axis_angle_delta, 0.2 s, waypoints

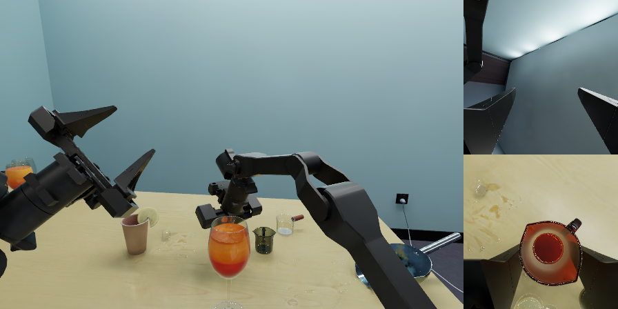R 494 32 58, 40 30 -86, 59 -80 -1, 51. L 184 135 368, 49 -67 57, 13 70 71, 86. Camera -176 -57 413, 97 10 -20, 10 -100 0

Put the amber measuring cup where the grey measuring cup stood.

right position: 0.1 1.0 -1.0; rotation: -0.05 -0.13 0.99 3.3; gripper: 4.5
left position: 0.0 0.0 0.0; rotation: 0.60 0.59 -0.54 0.1; gripper: 8.6
